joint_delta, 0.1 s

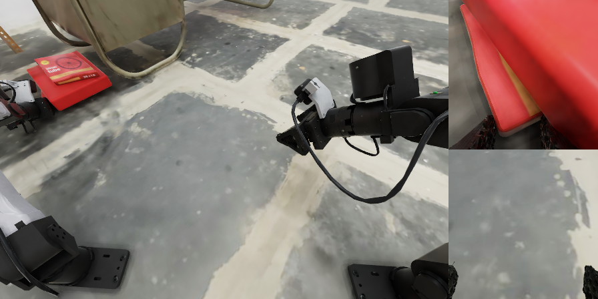R joints 24 76 43 -12 -20 -17, 304 -131 127, 47 58 -67, 76 -65 -2, 93. L joints 45 145 100 13 24 15, 504 736 13, 83 25 -50, 29 -96 0, 35. Camera -17 7 462, 60 6 -80, 6 -100 -3

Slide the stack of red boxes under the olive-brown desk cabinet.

R500500500500500500501 L495532551487533506499
